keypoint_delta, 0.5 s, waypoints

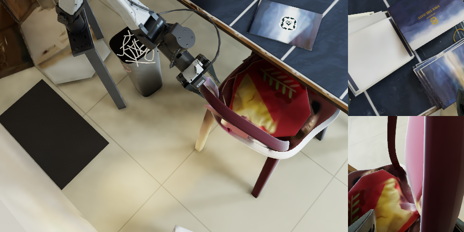R 20 898 472, 64 59 -49, -74 31 -60, 59. L -329 647 1331, 45 88 17, 31 2 -95, 98. Camera 949, -9 92 39, 100 10 0

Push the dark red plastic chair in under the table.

R465510455532444596582489570 L500500500501500496498500504
